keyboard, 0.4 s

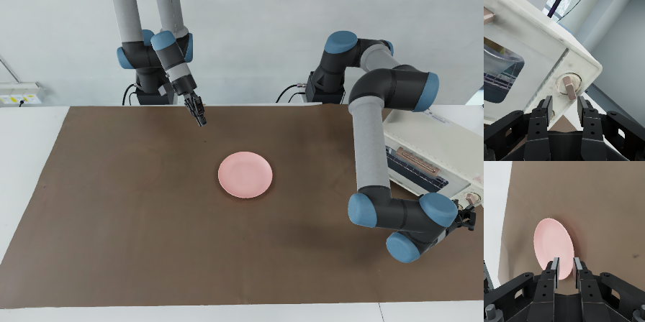R -127 733 662, 41 71 -57, -41 71 57, 18. L 669 752 351, 86 16 48, 48 -56 -68, 32. Camera 890, 2 83 56, 100 -2 0

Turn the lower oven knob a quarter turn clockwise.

R> x1 L> a1 f39 w1 i17 e4 j10
